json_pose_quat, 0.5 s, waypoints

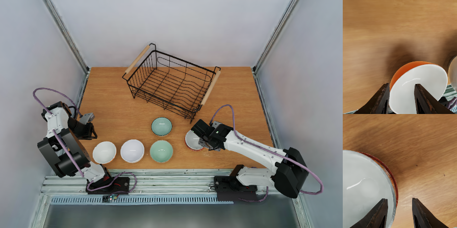R 184 -184 95, 35 -9 -93, -34 -94 -4, 27. L 206 387 108, 1 -31 -95, -1 -95 31, 28. Camera -162 6 962, 50 -1 -86, -1 -100 0
{"right": {"position": [0.184, -0.184, 0.095], "rotation": [0.015, 0.967, -0.175, 0.185], "gripper": 0.027}, "left": {"position": [0.206, 0.387, 0.108], "rotation": [0.155, 0.988, -0.002, 0.005], "gripper": 0.028}}

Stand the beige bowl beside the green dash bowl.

{"right": {"position": [0.189, -0.179, 0.082], "rotation": [0.008, 0.968, -0.175, 0.182], "gripper": 0.028}, "left": {"position": [0.206, 0.388, 0.107], "rotation": [0.153, 0.988, -0.005, 0.008]}}
